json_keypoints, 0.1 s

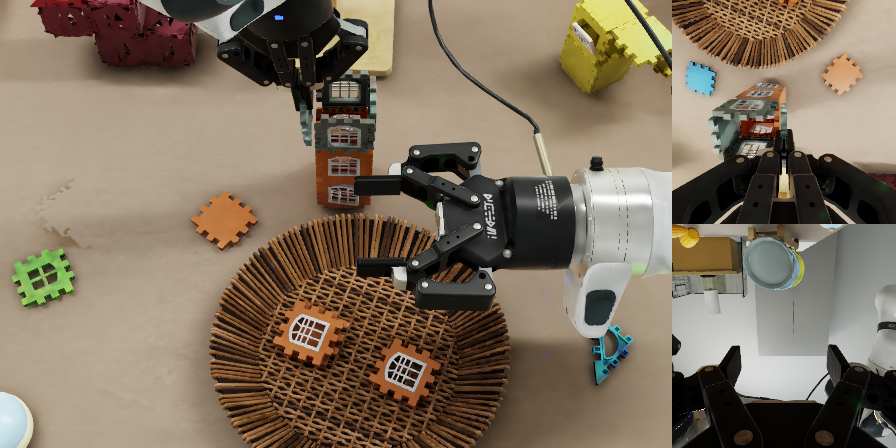R 391 -2 186, -5 100 -1, -100 -5 0, 72. L 548 53 150, 1 -9 -100, -3 100 -9, 6. Camera -7 2 867, 50 2 -86, 4 -100 0
{"right": {"points": [397.0, -122.2, 186.6, 436.8, -0.1, 185.9, 345.2, -4.6, 186.0]}, "left": {"points": [546.3, 63.7, 269.1, 547.4, 65.7, 148.5, 548.1, 40.0, 150.8]}}

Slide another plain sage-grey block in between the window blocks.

{"right": {"points": [396.8, -122.2, 186.8, 436.9, 0.0, 186.0, 344.9, -4.6, 186.2]}, "left": {"points": [546.5, 61.2, 269.8, 547.4, 60.7, 149.4, 548.0, 40.6, 151.2]}}
